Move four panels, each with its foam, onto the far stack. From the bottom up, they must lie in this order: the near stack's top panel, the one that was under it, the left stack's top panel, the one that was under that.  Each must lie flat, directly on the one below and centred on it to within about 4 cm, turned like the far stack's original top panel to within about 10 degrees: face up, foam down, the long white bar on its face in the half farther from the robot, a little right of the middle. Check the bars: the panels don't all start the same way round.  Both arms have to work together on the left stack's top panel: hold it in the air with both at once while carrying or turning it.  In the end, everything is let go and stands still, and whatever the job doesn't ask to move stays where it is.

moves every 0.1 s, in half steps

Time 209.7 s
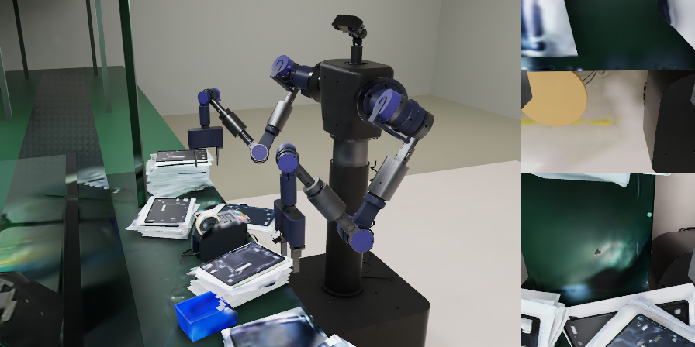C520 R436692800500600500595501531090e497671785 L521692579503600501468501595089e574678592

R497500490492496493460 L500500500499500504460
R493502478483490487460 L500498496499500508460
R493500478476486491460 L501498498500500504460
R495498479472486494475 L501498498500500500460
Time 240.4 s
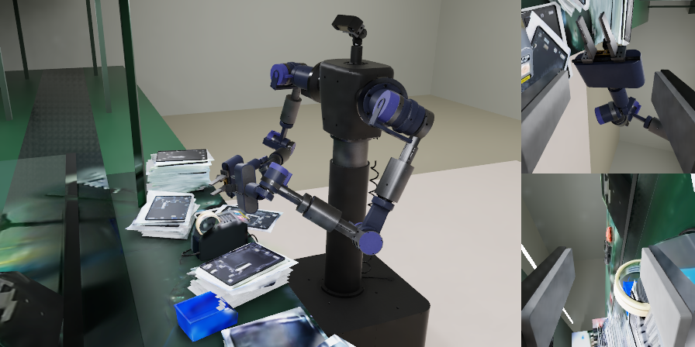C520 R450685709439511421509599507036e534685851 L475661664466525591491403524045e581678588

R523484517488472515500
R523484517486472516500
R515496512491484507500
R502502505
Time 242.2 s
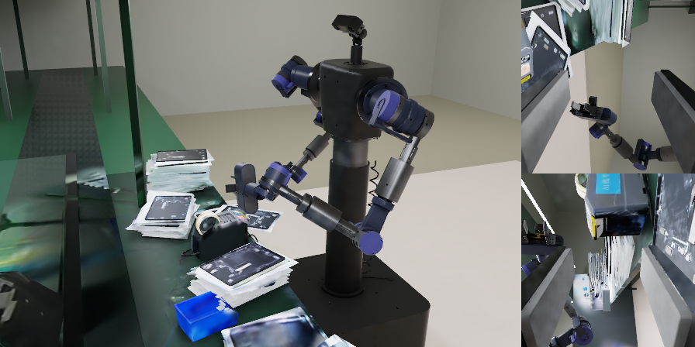C520 R500707751461506408502600505036e593656864 L475661664466525591491403524045e581678588

R521504523e520480503
R504500506
hold
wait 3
R506514500499502502500e508502484
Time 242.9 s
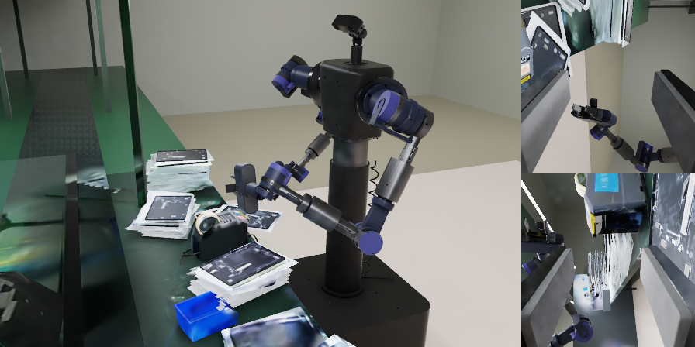C520 R502707754460506408503600505036e596653862 L475661664466525591491403524045e581678588

R522546504499504504500e518508451
R544572503496504505500e527512421
R562576495494506504500e529512404
R566558488491506501500e525506409
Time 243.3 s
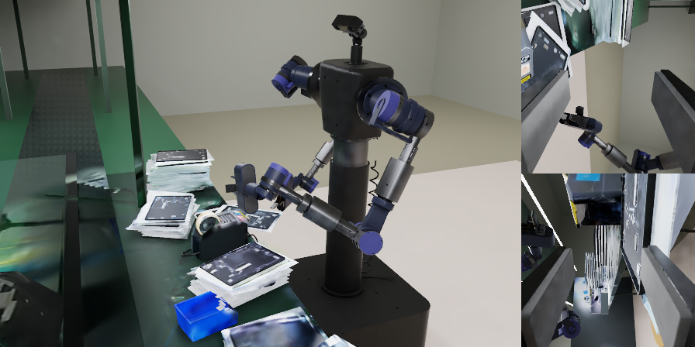C520 R513722755457502410499600502036e601655848 L475661664466525591491403524045e581678588

R549532488492506499500e517502438
R519512494e507500475
R503502499
hold
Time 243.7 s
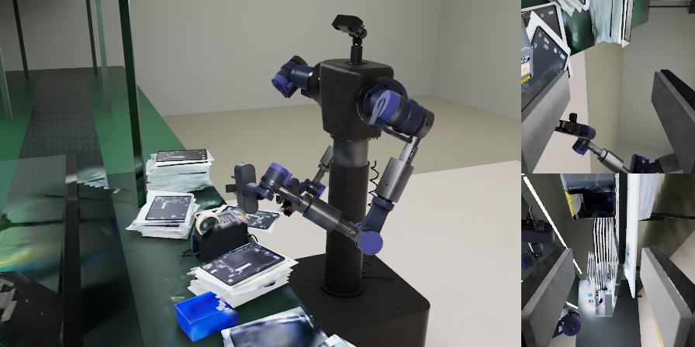C520 R518725753455500410500600500036e603656841 L475661664466525591491403524045e581678588

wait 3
R497506490
R494512481
R491510478
R491508478e485514512
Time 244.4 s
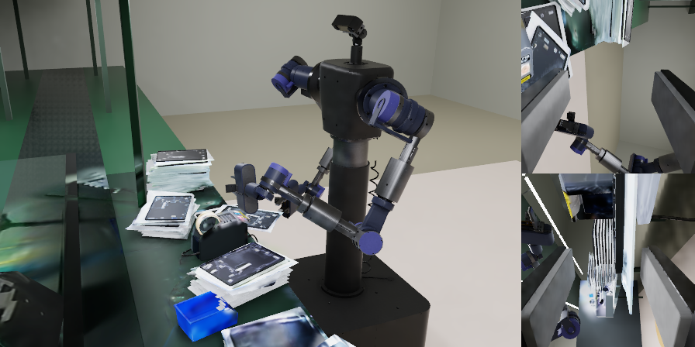C520 R516726749455499411499600499036e601658840 L475661664466525591491403524045e581678588

R489506477e483514517
R489502477
R489500477
R491500479
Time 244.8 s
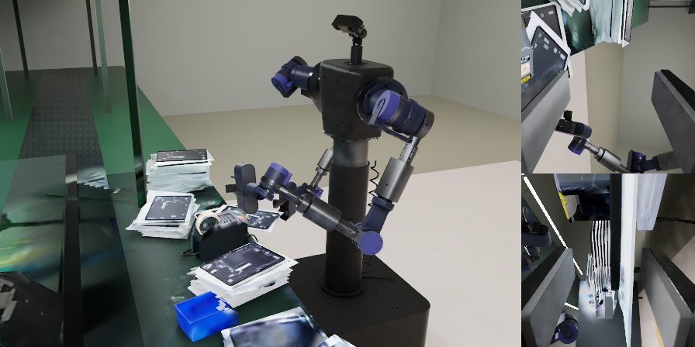C520 R513726745455499411499600499036e599660841 L475661664466525591491403524045e581678588

R489498479e488510508
R489500477e485512512
R497500486500498500464
R499500497500498500464
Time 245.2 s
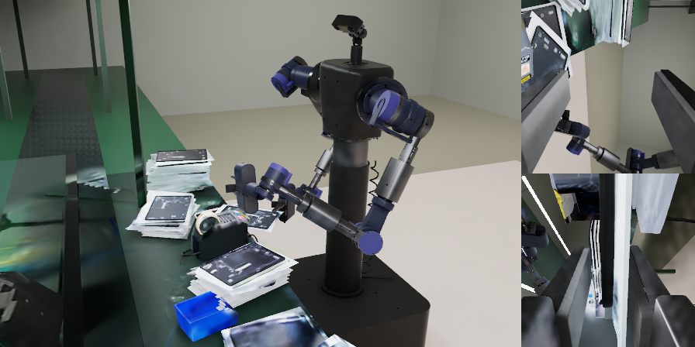C520 R512727741456500410500600500013e597661842 L475661664466525591491403524045e581678588

R500500500500500500483
R500498500501500503493
R500498500501500503493
R501500498500500500493
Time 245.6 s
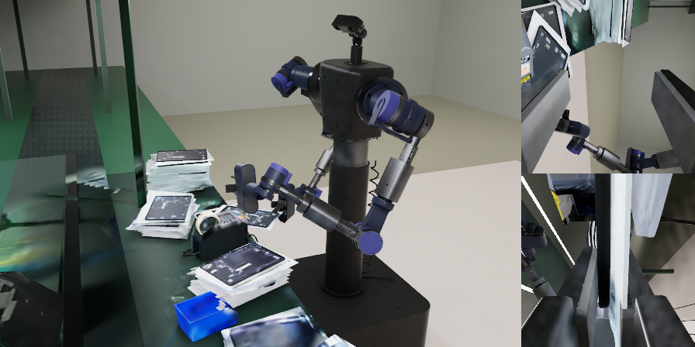C520 R512727741456500410500600500008e597662842 L475661664466525591491403524045e581678588

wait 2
R500482500
R500466500
R501454496500496500493
R500444494500494500493
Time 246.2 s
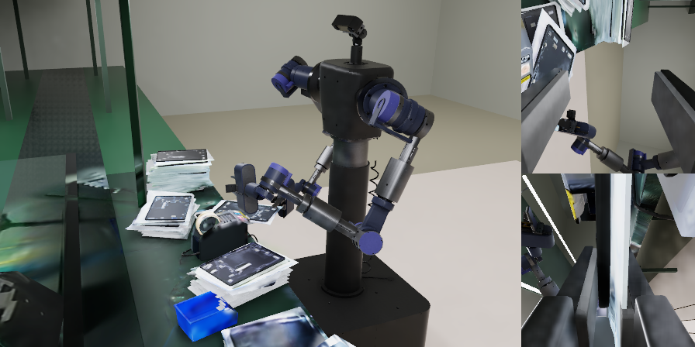C520 R511719741457500410500600500008e599659845 L475661664466525591491403524045e581678588

R500436489500488500493
R501432485500482500493e479496569
R501460492501488503493e480500548
R503492499
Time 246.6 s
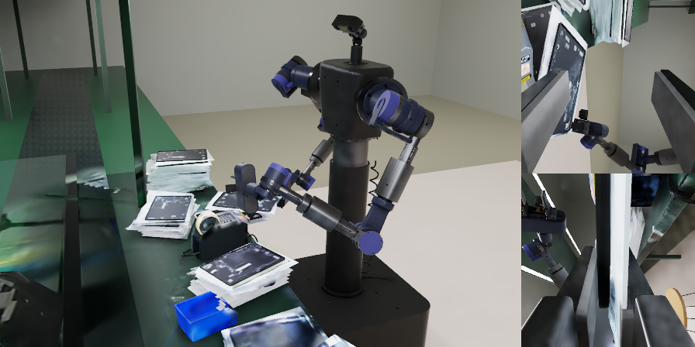C520 R511708739465500406499600500008e597657854 L475661664466525591491403524045e581678588

hold
hold
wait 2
L505500498e505498493
L520500486506504502500e523498479
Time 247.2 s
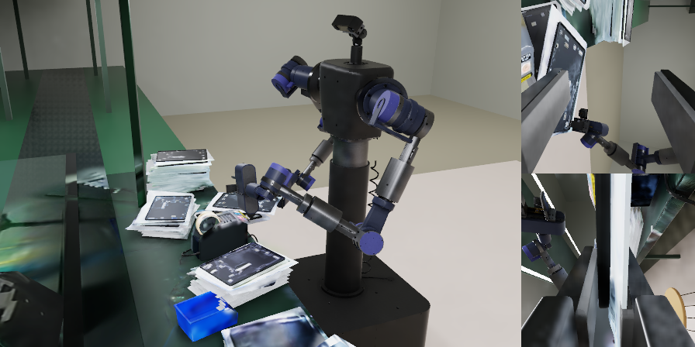C520 R511709739465500406499600500008e597657854 L476661664466525591491403524045e581678587

L536500473513504505500e544498463
L547496460519502505500e565494451
L552492451521502506500e572490443
L549486448521500506500e570484443
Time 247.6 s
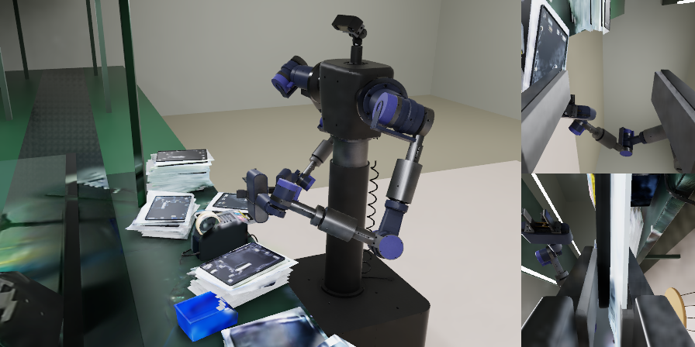C520 R511709739465500406499600500008e597657854 L487659655468510594497400509045e594676577

L541482447519496505500e566482450
L529484455514496503500e553482460
L519492473508496501500e532488476
L507498488e514496490
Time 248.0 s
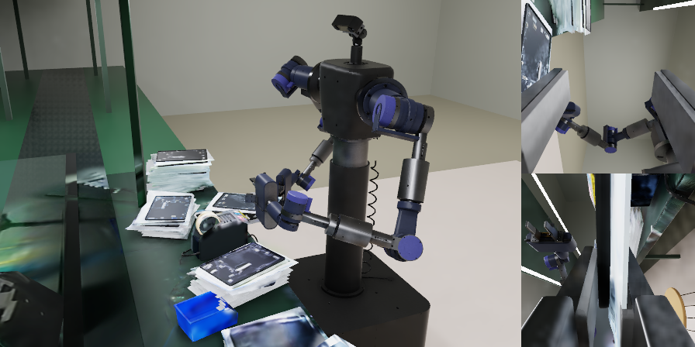C520 R511709739465500406499600500008e597657854 L492657647465500594499400500045e604673569

hold
hold
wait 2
R494488500500498500493e495500507
R482460498498492499493e485504524
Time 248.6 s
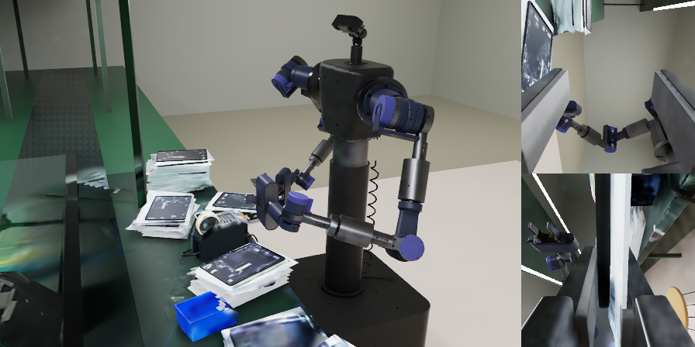C520 R511706738467500406500600500008e596658856 L492657647465500594499400500045e605673569

R472430496500488500493e470508540
R470416495502486501493e462506550
R479420494501486503493e463508544
R489446496501490503493e474504529
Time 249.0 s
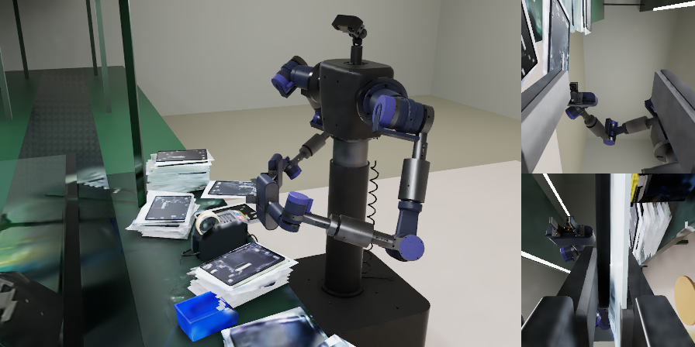C520 R506690737475500403501600500008e590659864 L492657647465500594499400500045e605673569

R496480500e490502511
hold
hold
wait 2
R499494491497498501493e495506496
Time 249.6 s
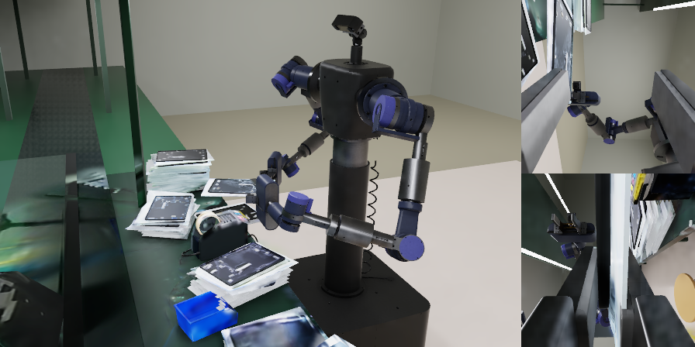C520 R505688737477500403500600500008e587660865 L492657647465500594499400500045e605673569

R500476472491490501493e471526491
R499454451487478500493e441550487
R501438434485468501493e411566480
R504430427484462503493e384576472
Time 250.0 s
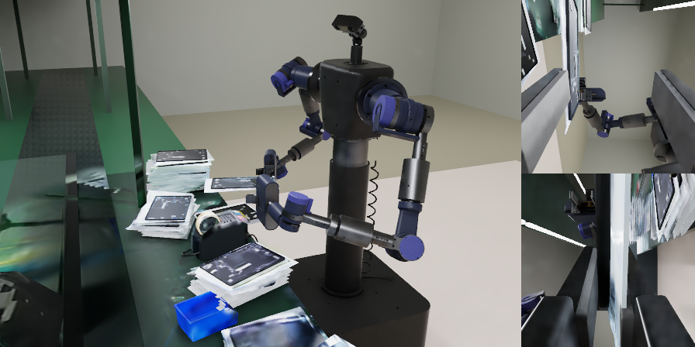C520 R506678726495490401502600490008e573670861 L492657647465500594499400500045e605673569

R505430427488456504493e366574465
R505434434494454504493e351566458
R504444444502456507493e348552455
R500456455507460509493e351536453
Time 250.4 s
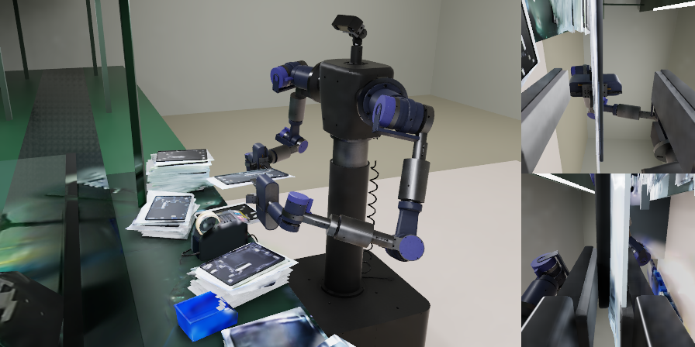C520 R508666714525488404504599488008e546682854 L492657647465500594499400500045e605673569

R492466465512468509493e362520458
R486476475514476507493e383508463
R487484484512482507493e410502471
R490490492509490505493e447498482
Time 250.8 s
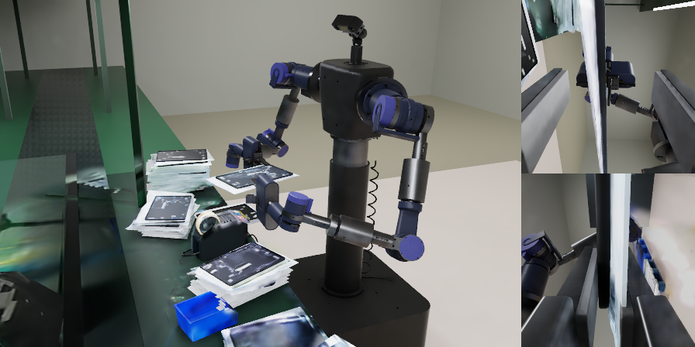C520 R506661708545499411501600499008e521685846 L492657647465500594499400500045e605673569

R495496496e481500493
hold
hold
hold
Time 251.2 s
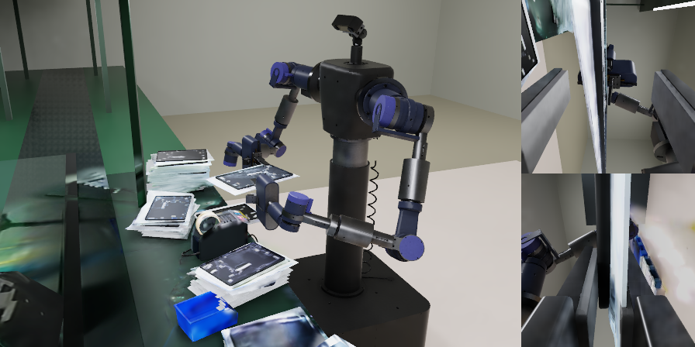C520 R505661708546501411500600501008e519685845 L492657647465500594499400500045e605673569

hold
hold
hold
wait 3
L491510529e491508514
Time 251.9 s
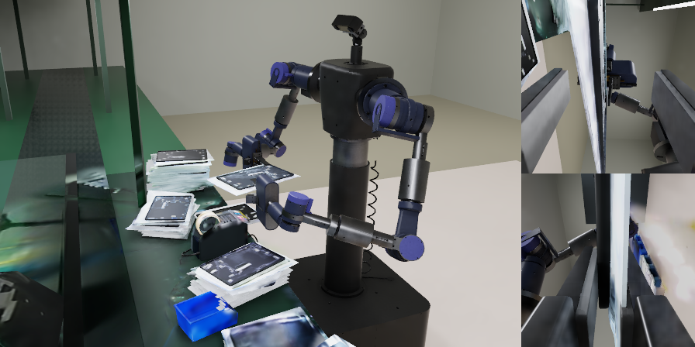C520 R506661708546501411500600501008e519685845 L492658648465500594499400500045e604674570

L478524583e477520539
L478522594e478522543
L491508548e490510522
L498500510
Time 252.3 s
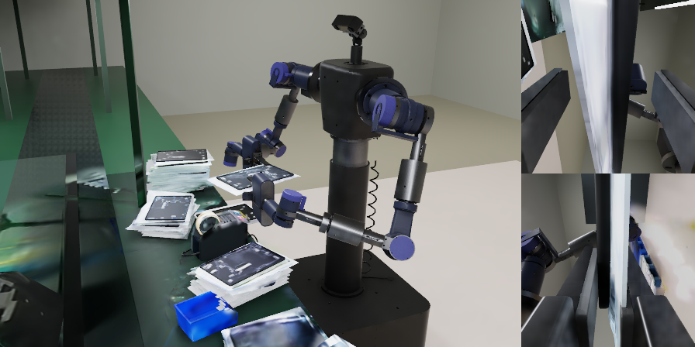C520 R506661708546501411500600501008e519685845 L489661661465500594499400500045e601676575

hold
hold
hold
L500500500500498500460
L500498500500498500460
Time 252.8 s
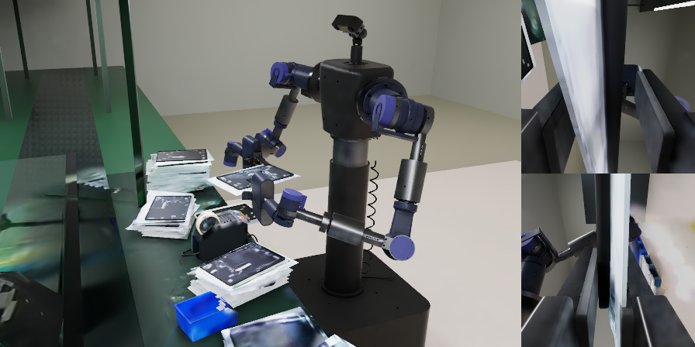C520 R506661708546501411500600501008e519685845 L488660661465500594499400500018e601676575

L500500500500500500473
L500500500500500500491
L500500500500500500491
L500500500500500500491
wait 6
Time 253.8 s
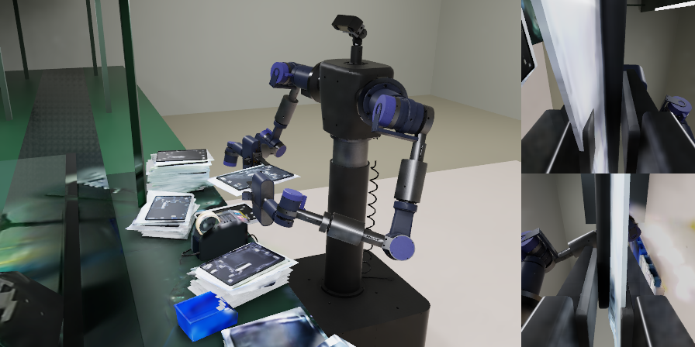C520 R506661708546501411500600501008e519685845 L488661661465500594500400500009e601676575

R500500500500500500539
R500500500500500500539
R500500500500500500523 L500498500500500500492
L500500500500500500492
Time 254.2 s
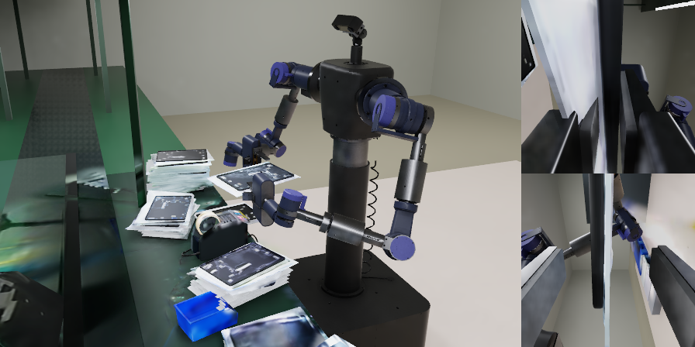C520 R506660708547500412500600500046e519685845 L489661661465501594499400500008e601676575

L500500500500500500492
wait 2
R494500511
R490500522
R487500523
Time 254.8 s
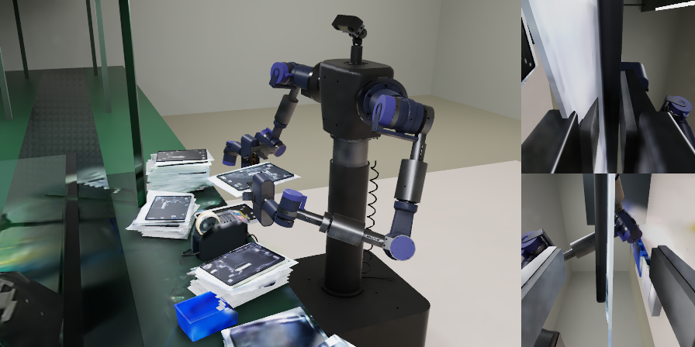C520 R504660710546500411499600500046e518684847 L489661661465501594499400500008e601676575

R487502523
R489502524
R490500522
R493500512
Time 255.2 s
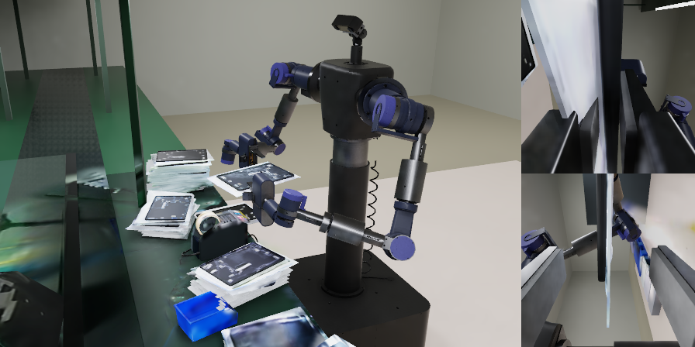C520 R501660714546500411500600500046e518683850 L489661661465501594499400500008e601676575

R493498512
R493498514
R493498514
R496498511
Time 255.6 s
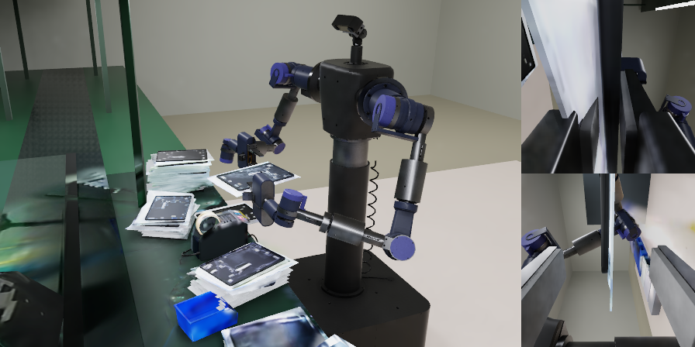C520 R500660717546500411500600500046e517682852 L489661661465501594499400500008e601676575

R488478526
R479460539
R487476525
R498496506
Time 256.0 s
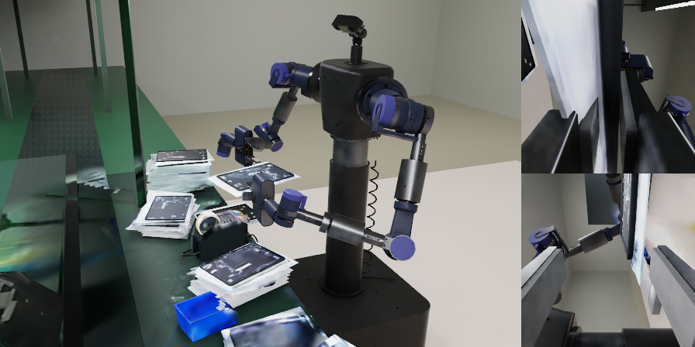C520 R497654723546500411499600499046e515681856 L489661661465501594499400500008e601676575

hold
hold
R497504497501504498500e506500502
R490514486505512498500e517500506
R479526475508522496500e530500511
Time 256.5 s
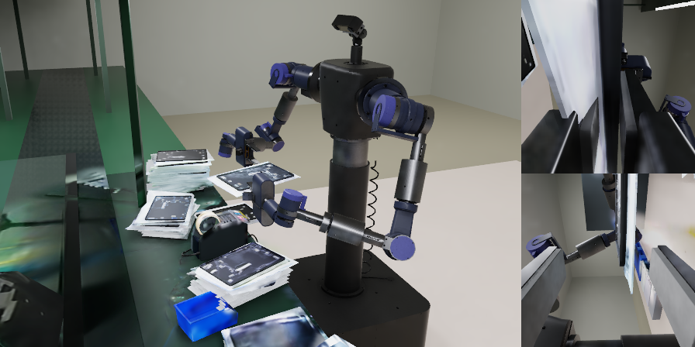C520 R496657721540502408500600502046e518681857 L489661661465501594499400500008e601676575

R470534472510532495500e542500518
R463538474511540493500e554498522
R456536482508544495500e559496524
R450530492507544498500e559494524
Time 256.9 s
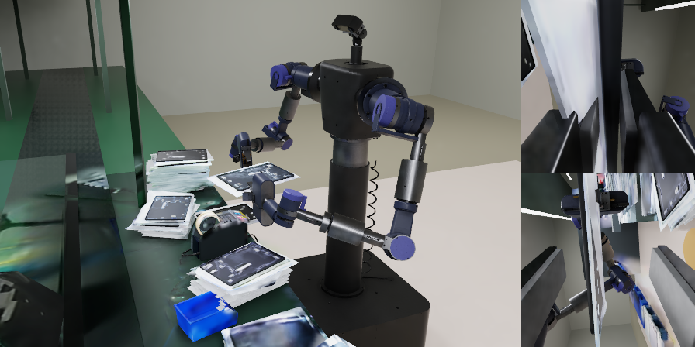C520 R486664716511508401506599508046e529680861 L489661661465501594499400500008e601676575

R452518502504542500500e558492521
R453508511502542501500e556490521
R462500516500534500500e548488520
R473494516497524501500e536490513
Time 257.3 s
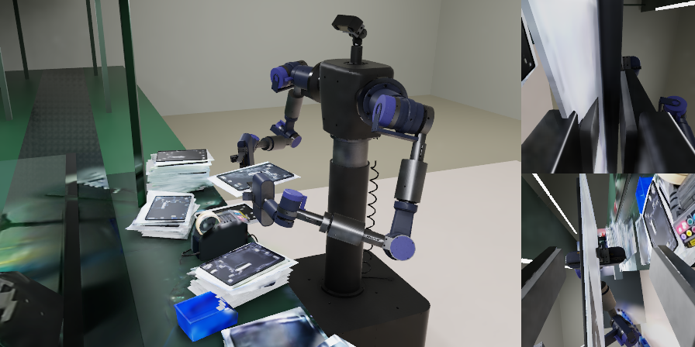C520 R478665717485509401508599507046e539678865 L489661661465501594499400500008e601676575

R485496512497516501500e523494508
R496500505500506500500e509496503
hold
hold
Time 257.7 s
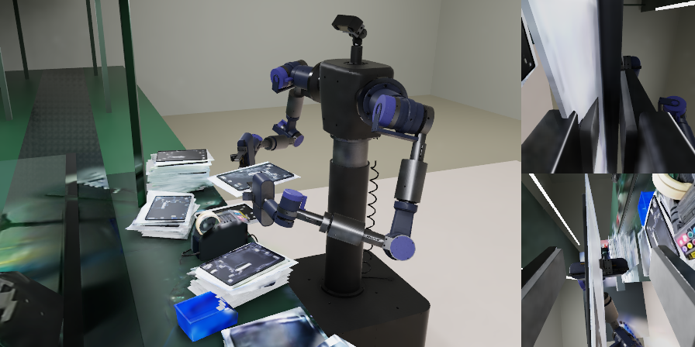C520 R476665719478508403508600506046e543678866 L489661661465501594499400500008e601676575

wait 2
R501500498e503500499
R504504495497506501500e513500499
R507508492497512501500e529498498
R515512488497514501500e539498493
R519512488495518502500e550496493
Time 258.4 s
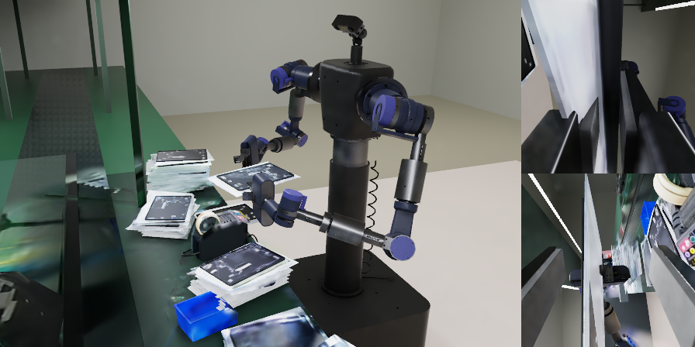C520 R478666717469505405507600503046e549677865 L489661661465501594499400500008e601676575

R526512488495522502500e558492492
R531510492497526503500e565490490
R537506499496530505500e570486490
R541500504496532505500e573482488
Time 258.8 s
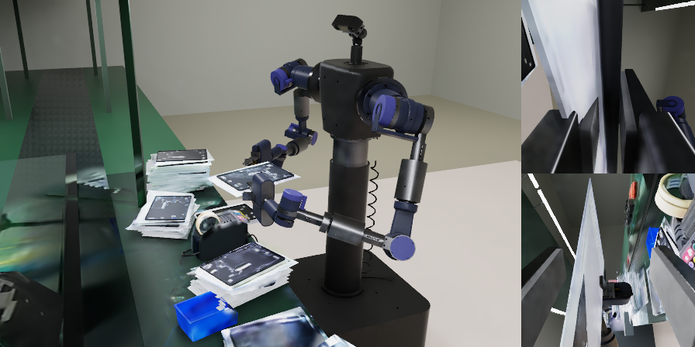C520 R484668716450500413503600499046e562675863 L489661661465501594499400500008e601676575

R543494511497532501500e578478484
R544486518500532504500e576474483
R546480526499532502500e572472484
R546474532501532503500e565472486
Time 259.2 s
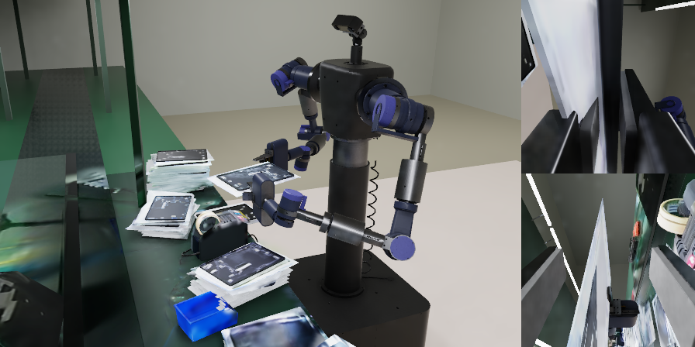C520 R493664721430498428500600498046e578670860 L489661661465501594499400500008e601676575

R543472533502532501500e559472484
R537470537502530501500e555472484
R534472534502524501500e545474489
R528476529503520499500e535478492
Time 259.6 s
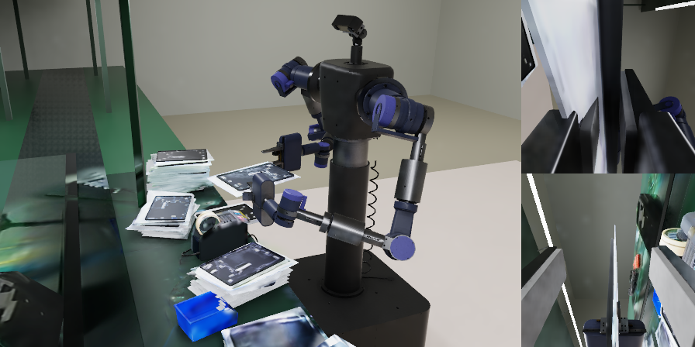C520 R501659728417499444499600500046e588664858 L489661661465501594499400500008e601676575

R521482523501514498500e526484493
R512490513500508500500e514490497
R505496504e505496498
hold
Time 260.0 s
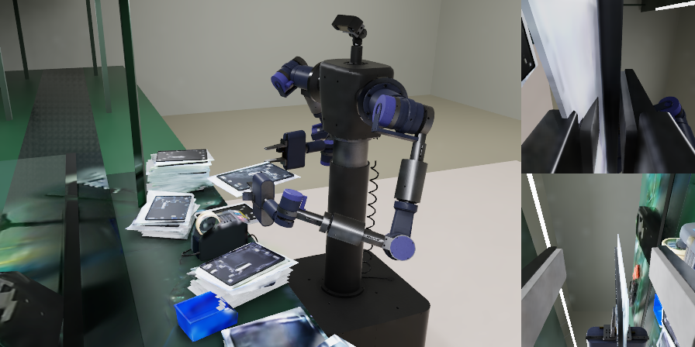C520 R503657731414499449499600500046e591662857 L489661661465501594499400500008e601676575

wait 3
L497500501e501500503
L493494508504496501492e500502504
L484486515507492505492e501504509
L476482523508492507492e497506514
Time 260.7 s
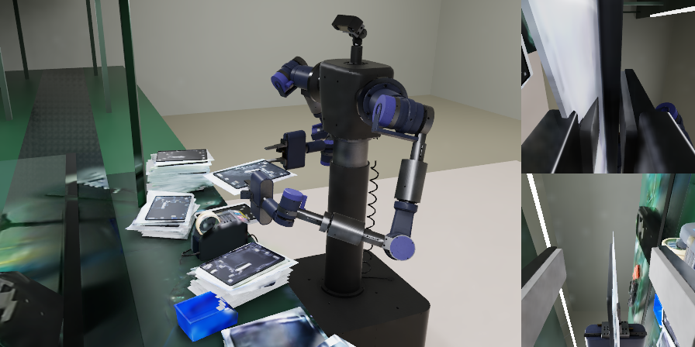C520 R503657731414499449499600500046e591662857 L486659662461497592502400498008e601677576

L470476529509488510492e494508517
L463472536511484510492e495508519
L461470537513482511492e494510523
L458468538513480511492e494512528
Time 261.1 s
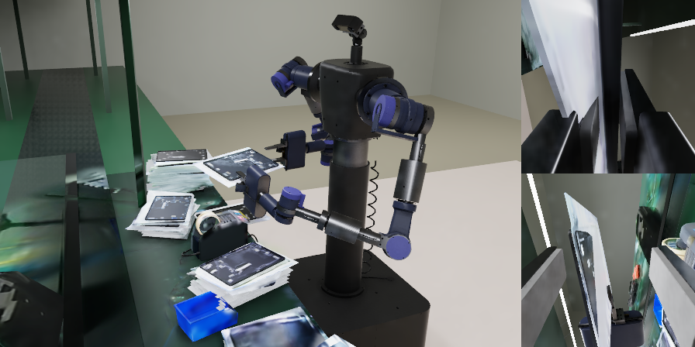C520 R503657731414499449499600500046e591662857 L479654669452487587510401491008e600678580

L456468537513476511492e493512531
L455470537512474509492e493512531
L457474535512474507492e492512533
L458476532511470506492e493512536
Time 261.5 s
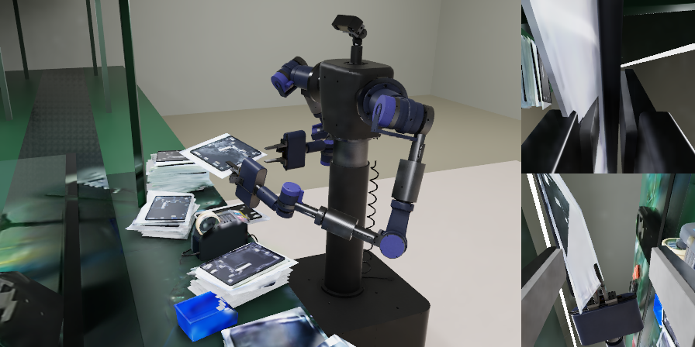C520 R503657731414499449499600500046e591662857 L467646677435474572522403485008e598681587

L462484529510470502492e494512538
L465490525509470499492e494512540
L468498522507468494492e494510540
L475504521505470493492e494508540
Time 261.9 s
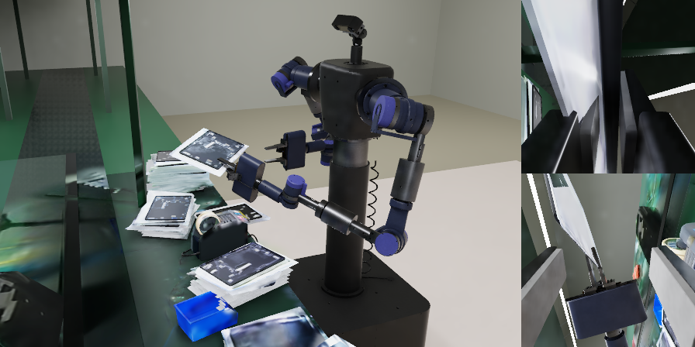C520 R503657731414499449499600500046e591662857 L460645682420473553523404485008e597683595

L482510521500470494493e496510545
L486520520502472488492e497508544
L494526517499474487492e496506539
L499530519497476486492e497506537
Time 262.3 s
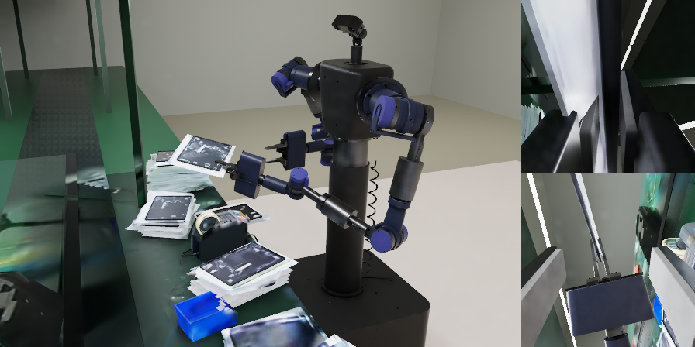C520 R503657731414499449499600500046e591662857 L457650685408480534518402491008e596685604

L504532518495480483492e496504535
L508530518495482483492e496504533
L513530516495484483492e498502529
L515528516494488487493e499502525
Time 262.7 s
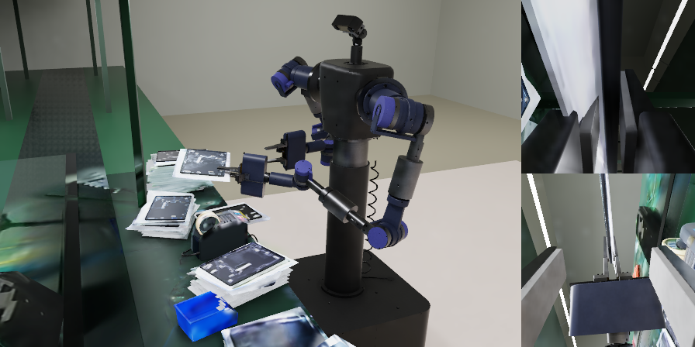C520 R503657731414499449499600500046e591662857 L459656688403492523507400496008e596685610

L514526514495490490492e499502521
L513520511495492490493e498500518
L510514508496496492492e499500515
L504506506e499500508
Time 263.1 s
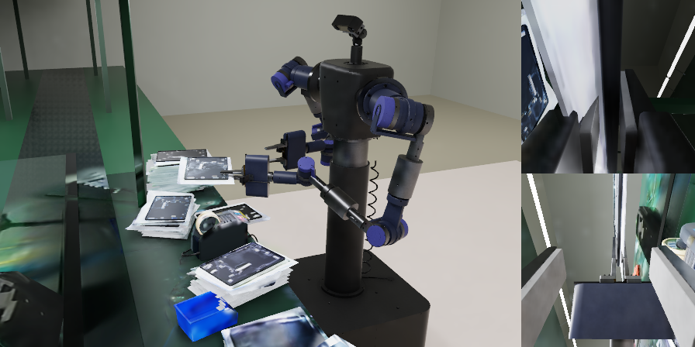C520 R503657731414499449499600500046e591663856 L462661690401500517500400500008e596686614

Le499500504
hold
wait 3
R460508475503500499500e494518464
R373516423504502500500e476554385
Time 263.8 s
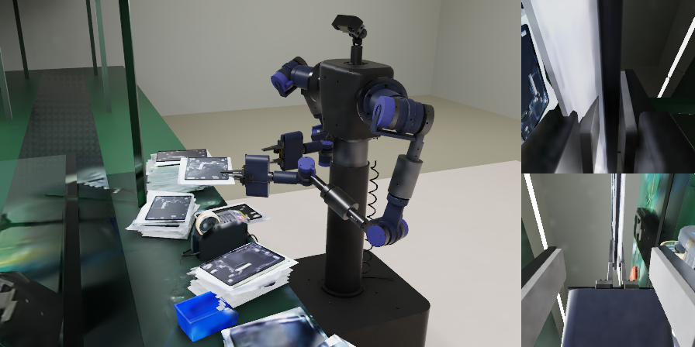C520 R496658726414501450499600503046e590665850 L462661690401500517500400500008e596686614

R313500395498502499500e460570325
R348478416492500499500e460546353
R434478465494500500500e481516435
R488492493
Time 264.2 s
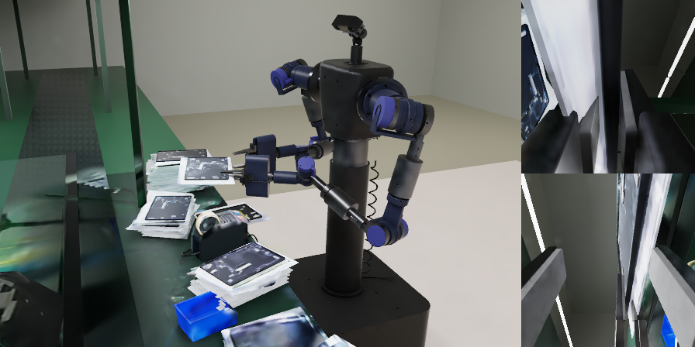C520 R472656713414499449499600500046e584674827 L462661690401500517500400500008e596686614

hold
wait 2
R498512493e486508503
R494532481500498500500e467518503
R492534480e467518503
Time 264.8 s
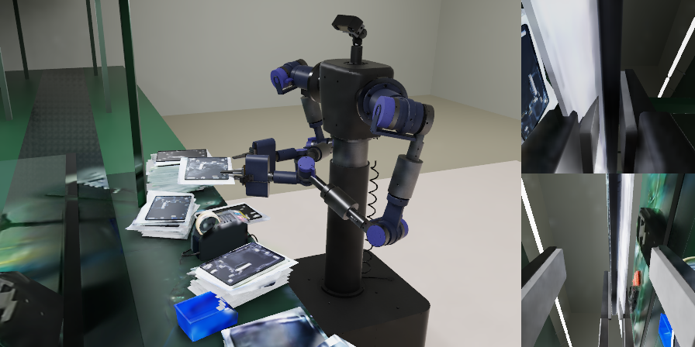C520 R471661710414500449500600500046e581676827 L462661690401500517500400500008e596686614

R495518492e485508501
hold
hold
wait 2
R479502488e489506483
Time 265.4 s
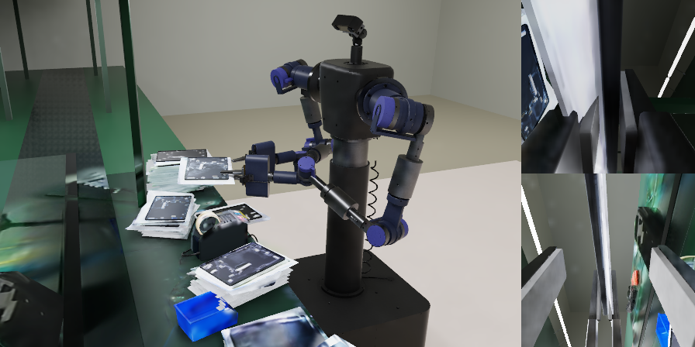C520 R470662709414500449500600501046e579677826 L462661690401500517500400500008e596686614

R442502466e473514447
R437498464e473512439
R468494482e488504470
R493496495
